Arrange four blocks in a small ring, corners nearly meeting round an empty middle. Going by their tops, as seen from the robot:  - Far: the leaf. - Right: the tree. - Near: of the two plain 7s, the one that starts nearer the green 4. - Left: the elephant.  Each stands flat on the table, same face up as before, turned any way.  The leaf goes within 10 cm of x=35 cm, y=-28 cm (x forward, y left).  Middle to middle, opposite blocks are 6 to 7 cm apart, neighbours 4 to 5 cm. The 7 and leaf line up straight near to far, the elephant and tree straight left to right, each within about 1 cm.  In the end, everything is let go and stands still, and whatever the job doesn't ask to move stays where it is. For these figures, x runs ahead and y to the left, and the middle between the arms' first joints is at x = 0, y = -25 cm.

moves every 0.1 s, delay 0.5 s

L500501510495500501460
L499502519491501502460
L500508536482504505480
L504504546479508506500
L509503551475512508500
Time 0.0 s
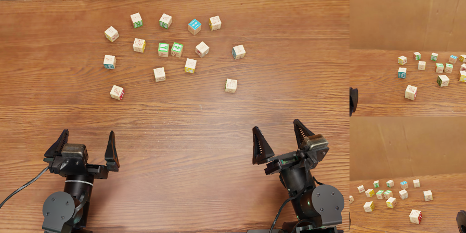C570 R558676308473500596594521527097 L455680305507506600600493494096

L511503550475515508500
L510500550476515508500
L509502550476515509500
L510503549477516509500
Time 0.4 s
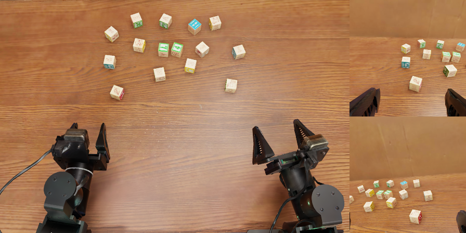C570 R558676308473500596594521527097 L454686315506527596600496495056

L509507547477515509500
L508511542480514508500
L507513538482512507500
L507516530486510506500
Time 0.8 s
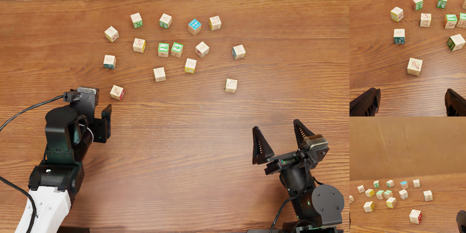C570 R558676308473500596594521527097 L456694329514564576599499483056

L505517525489508505500
L505520517493506503500
L506521512497505502500
L505516507500504501500
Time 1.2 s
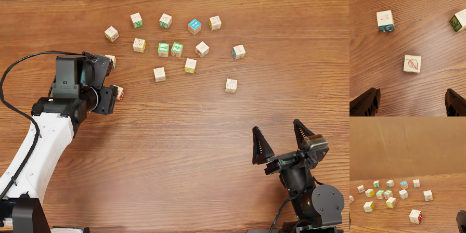C570 R558676308473500596594521527097 L458701341515586549596500471056

L505512505501503501500
L505509502
L505510499
L504509499
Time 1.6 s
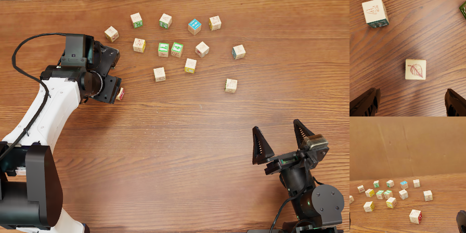C570 R558676308473500596594521527097 L458709345515592536594498466056

L504508500
L504508500
L503507500
L504507499
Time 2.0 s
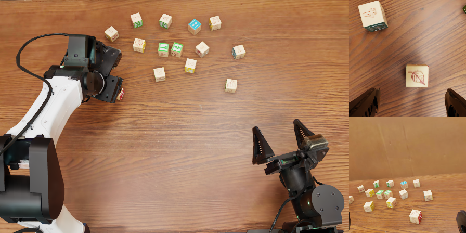C570 R558676308473500596594521527097 L459710347515591538594499465056

L504506500
L503507499
L503507500
L504506499
L504506500
L503506500
L503506500
L503506500
L503506500
L504506500
L503505500
L502503499
L501502500
L501502500
L501502500
L501502500
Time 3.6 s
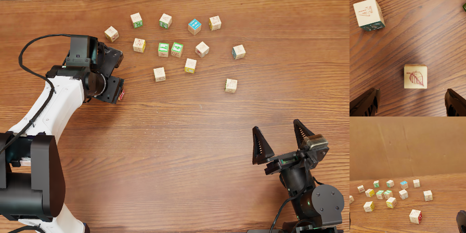C570 R558676308473500596594521527097 L460712347515592537593499464056

L501502500
L500502499
L500502499
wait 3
L502512501
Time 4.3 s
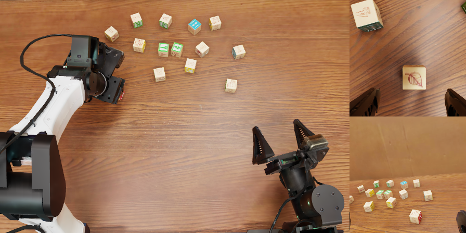C570 R558676308473500596594521527097 L460712347515592537593499463056

L504523502499500500500
L504532500
L503534498497499500500
L501526499
L500520500
L500511501500499500500
L500507501
L500503501
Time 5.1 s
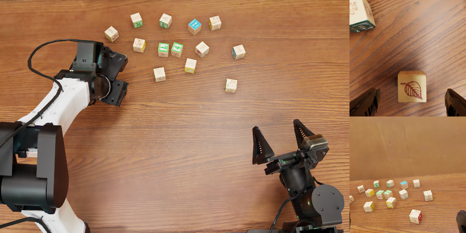C570 R558676308473500596594521527097 L461721348516592537593499462056

L500502501501499499500
hold
hold
hold
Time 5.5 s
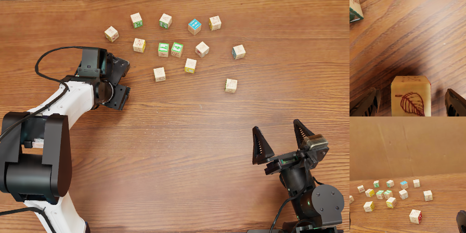C570 R558676308473500596594521527097 L461726348515592536593499462056

hold
hold
L500500501500499500462
L500500501500499500462
